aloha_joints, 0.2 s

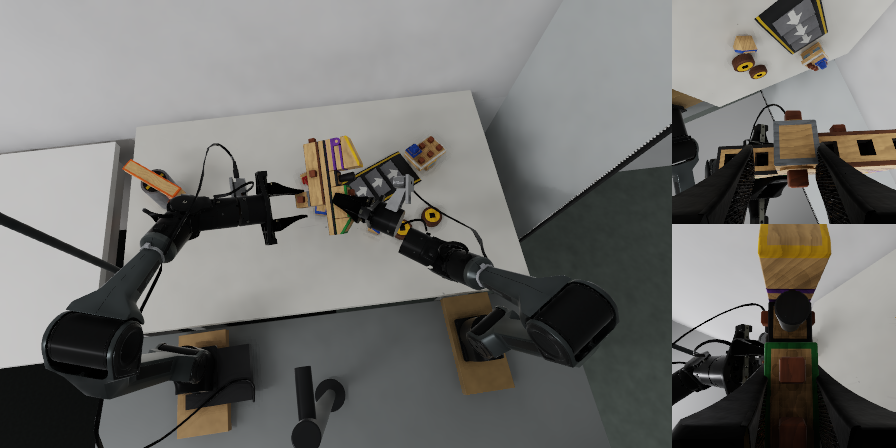R joints 30 82 -22 -27 -55 75, 274 -35 225, 54 83 -9, 35 -33 -88, 31. L joints -17 84 -48 -81 54 -42, 280 56 214, 22 -89 -41, 92 5 38, 48. Camera -46 -5 908, 37 -2 -93, -9 -100 -2
[-0.303, 1.471, -0.843, -1.416, 0.948, -0.729, 0.52, 0.520, 1.437, -0.381, -0.480, -0.952, 1.315, 0.33]

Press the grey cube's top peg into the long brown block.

[-0.306, 1.473, -0.845, -1.416, 0.939, -0.744, 0.52, 0.522, 1.438, -0.382, -0.515, -0.979, 1.324, 0.00]
